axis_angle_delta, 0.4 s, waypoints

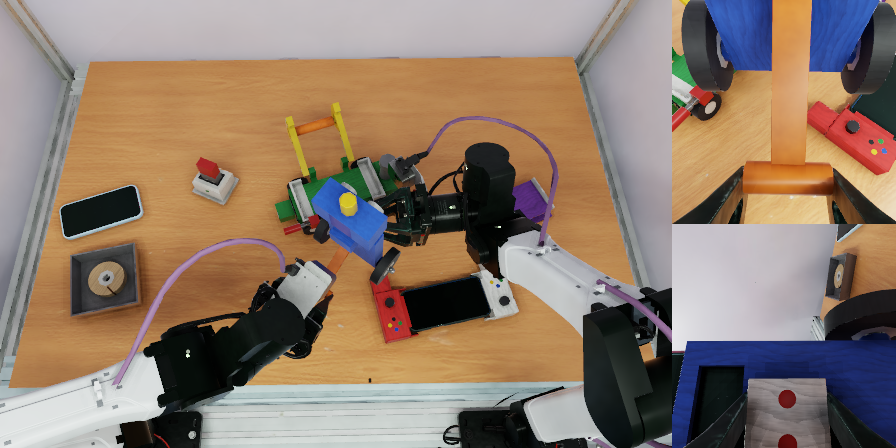R 286 -52 212, -8 99 -9, 9 -9 -99, 36. L 195 20 160, 63 -51 -59, -63 -78 1, 40. Camera 0 -3 863, 40 -1 -92, -1 -100 1

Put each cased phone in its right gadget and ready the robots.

right position: 0.0 0.0 -0.1; rotation: -0.25 -0.62 -0.74 0.8; gripper: 2.5
left position: 0.0 0.0 0.5; rotation: -0.28 -0.96 -0.04 1.2; gripper: 3.6
